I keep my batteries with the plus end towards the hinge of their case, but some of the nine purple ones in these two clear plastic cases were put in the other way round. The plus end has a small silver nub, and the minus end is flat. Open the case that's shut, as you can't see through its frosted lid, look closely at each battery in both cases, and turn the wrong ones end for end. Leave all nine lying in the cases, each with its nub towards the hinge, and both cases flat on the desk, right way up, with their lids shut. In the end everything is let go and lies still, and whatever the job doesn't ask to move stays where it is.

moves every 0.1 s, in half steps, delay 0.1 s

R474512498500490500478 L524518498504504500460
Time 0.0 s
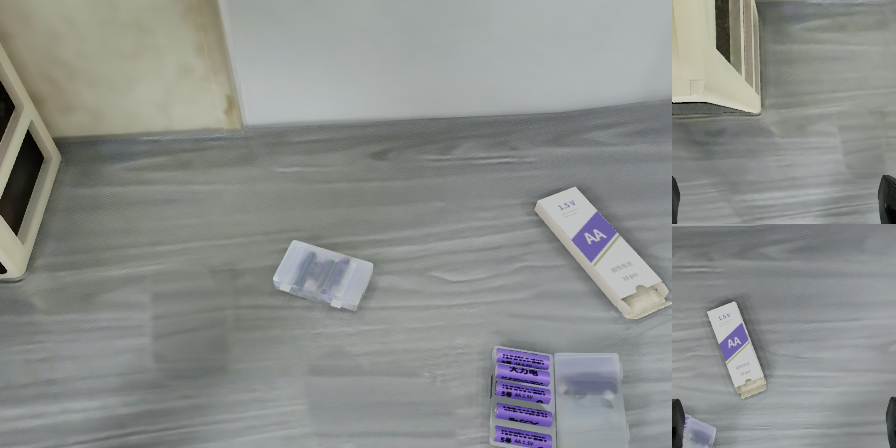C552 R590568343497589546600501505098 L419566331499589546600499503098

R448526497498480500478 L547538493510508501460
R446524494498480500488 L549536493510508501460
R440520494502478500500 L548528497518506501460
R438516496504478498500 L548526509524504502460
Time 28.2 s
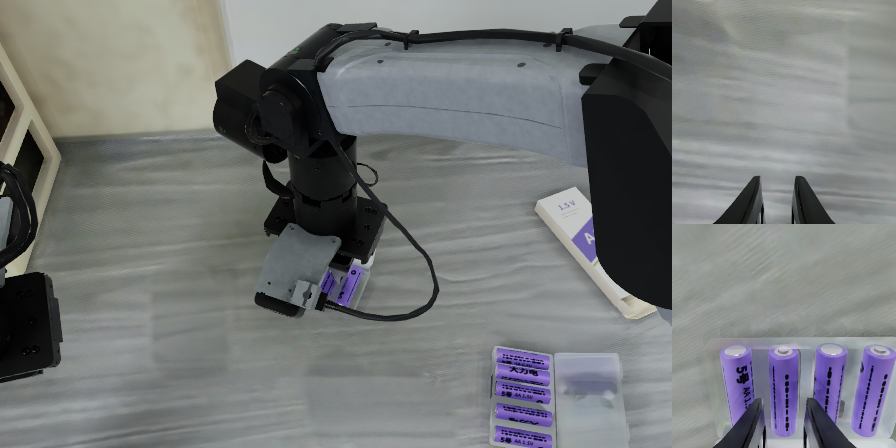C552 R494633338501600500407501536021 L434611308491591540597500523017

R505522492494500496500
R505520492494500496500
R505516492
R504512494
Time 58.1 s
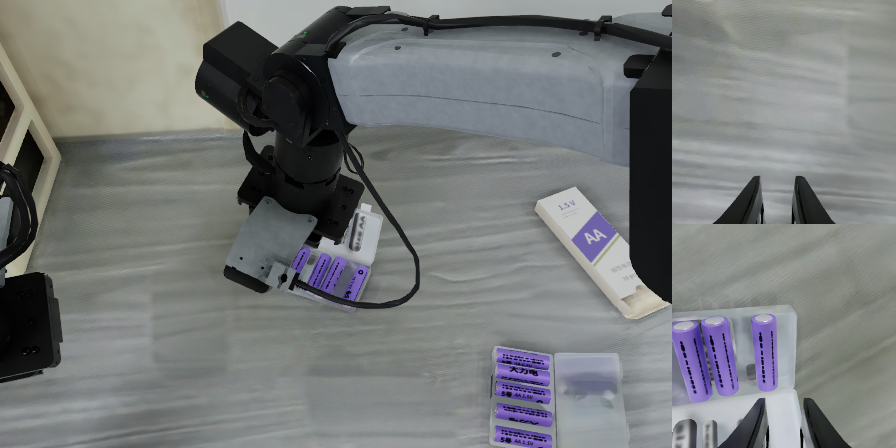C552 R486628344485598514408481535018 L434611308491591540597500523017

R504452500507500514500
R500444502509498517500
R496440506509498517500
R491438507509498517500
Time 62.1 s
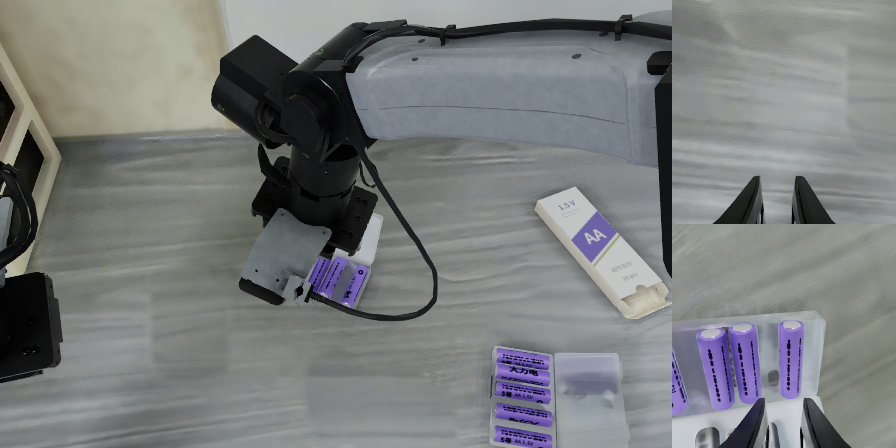C552 R488627343483597516409478534018 L434611308491591540597500523017

R492462503503500510500
R492464503503500508500
R494464504503500508500
R494464504501500508500
R494464504501500508500
R494464504503500508500
R492464503503500508500
R492464503503500508500
R492464503503500508500
R494464504503500508500
R494464504503500508500
R494466504501500508500
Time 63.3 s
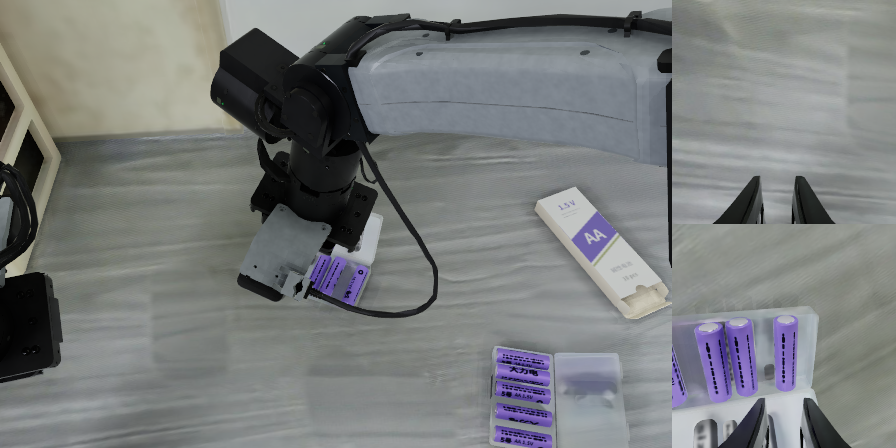C552 R488626343483597516409478534018 L434611308491591540597500523017

R494470504501500508500
R494472504501500508500
R494472502502500506500
R496474504502500506500
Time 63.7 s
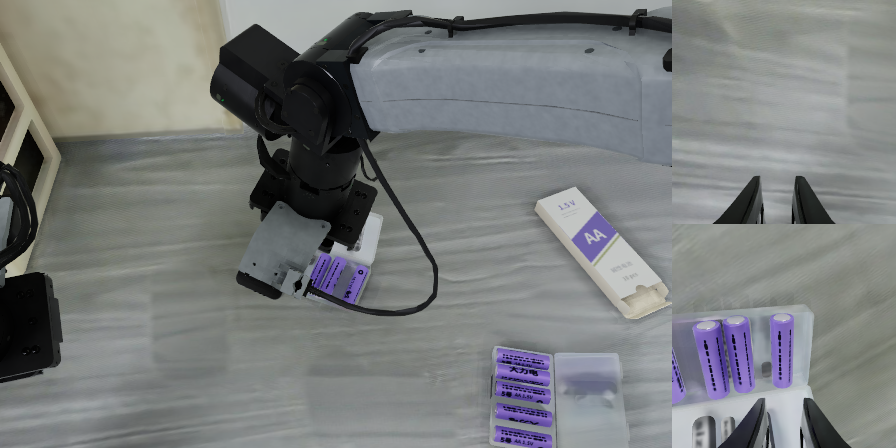C552 R487625343482597516409477534018 L434611308491591540597500523017

R496472504502500506500
R496474504502500506500
R496474504502500506500
R496474502502500506500
R496474502502500506500
R496474504502500506500
R496474504502500506500
R494474502502500506500
R494454504505500510500
R494434506509500515500
R512424501501510512500
R534424496491520507500
R555436512484528501500
R570448527480532499500
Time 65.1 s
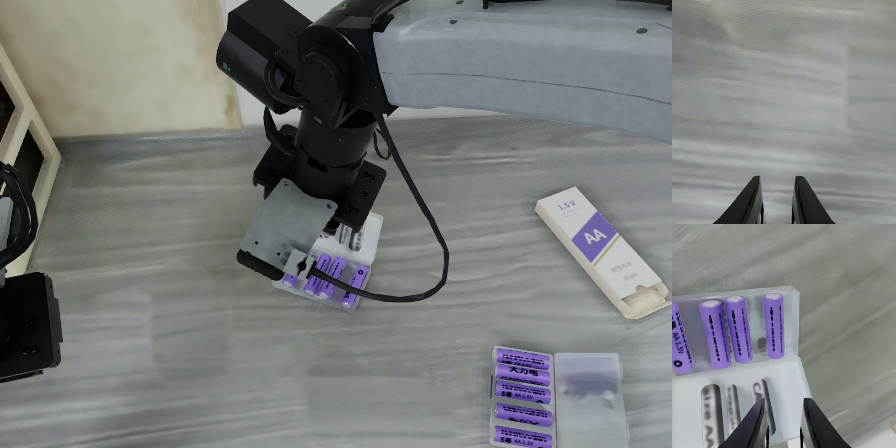C552 R490617344480596517412475539018 L434611308491591540597500523017

R553464519484524499500
R544482531488514499500
R533492542492506497500
R525496550494502500500
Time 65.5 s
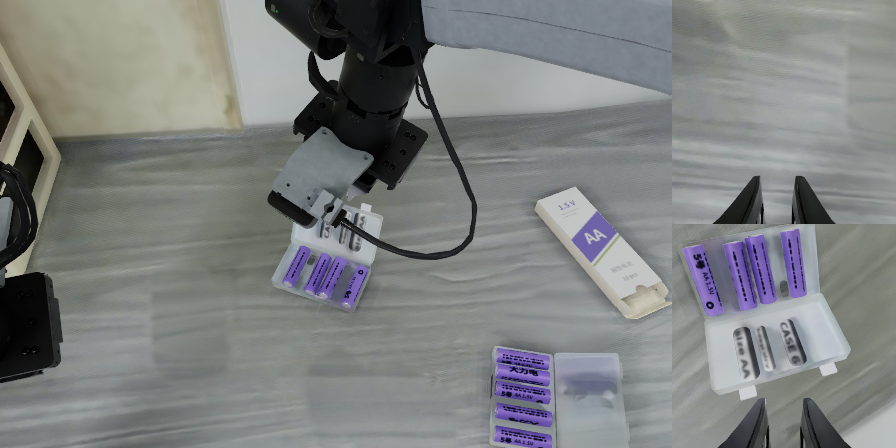C552 R499611351482597515417477550018 L434611308491591540597500523017

R523534550492500495500
R523572540488498493500
R515576523486496493500
R505584514488496495500
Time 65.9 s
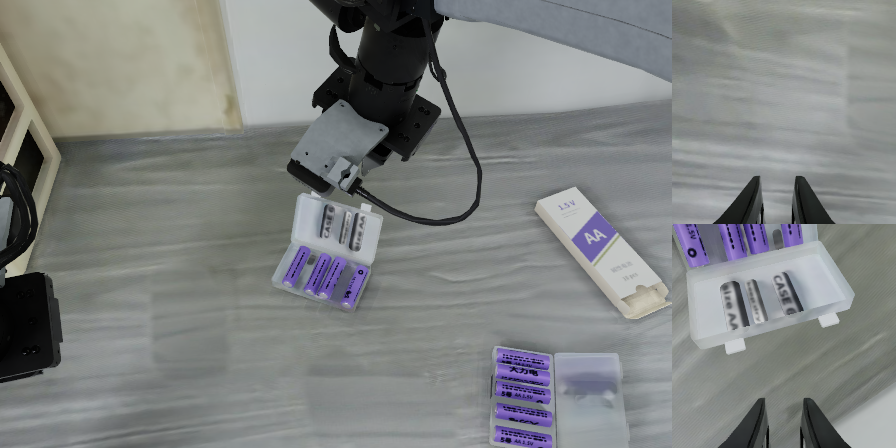C552 R503616359484598513417480552018 L434611308491591540597500523017

R500588506490496495500
R498586502490496495500
R496580500492498497500
R496566498494498500500
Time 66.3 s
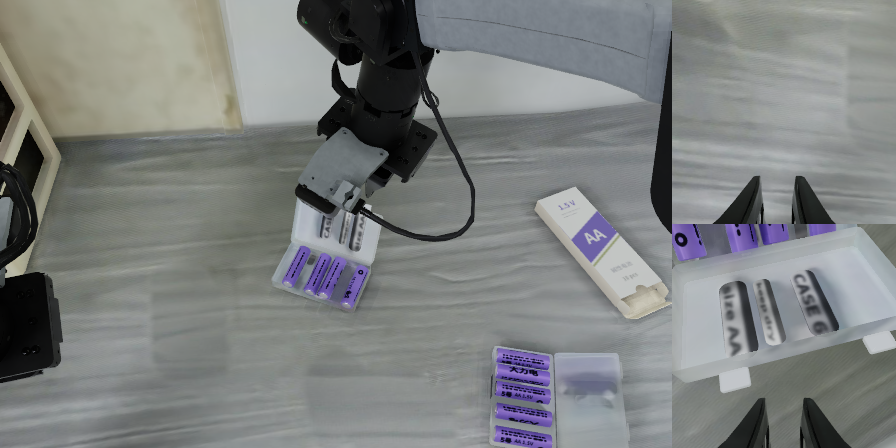C552 R503627360487599510416484552018 L434611308491591540597500523017

R495546490
R491530487
R489514481
R488500475
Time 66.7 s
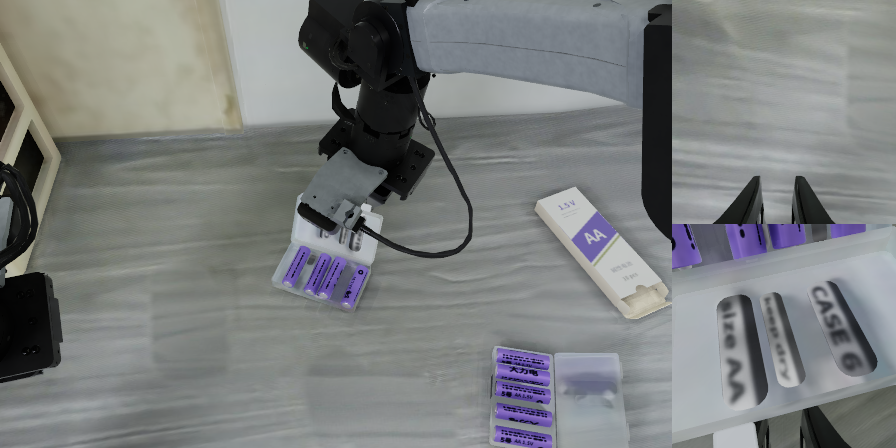C552 R504631360487599509416484552018 L434611308491591540597500523017

R484486467
R481474459
R483464455
R485456453
